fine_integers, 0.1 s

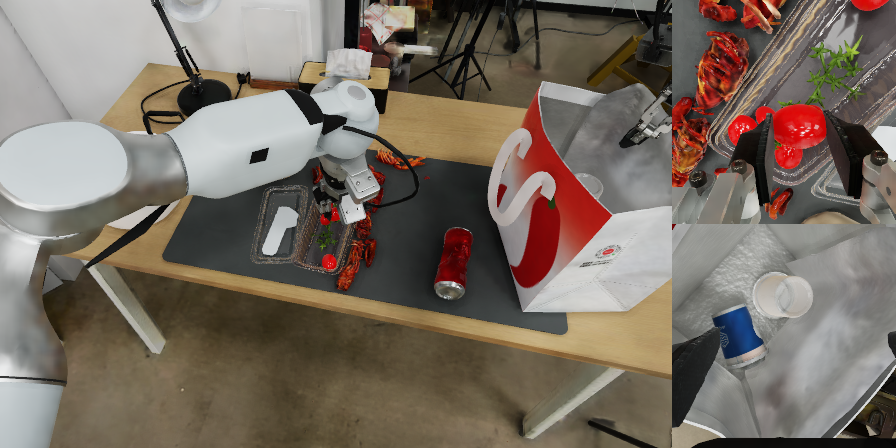R 702 -359 337, 33 4 -94, 81 -52 26, 98. L 655 83 70, 19 8 -98, -60 80 -5, 30. Camera 136 -28 753, 58 12 -80, 20 -98 0
70216,-35880,33728,25870,14685,4633,9822,65486,8283,6968,-9427,27786,239,3003

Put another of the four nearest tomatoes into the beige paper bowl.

70215,-35871,33726,25882,14678,4636,9834,65603,8169,8080,-9382,27738,155,2772
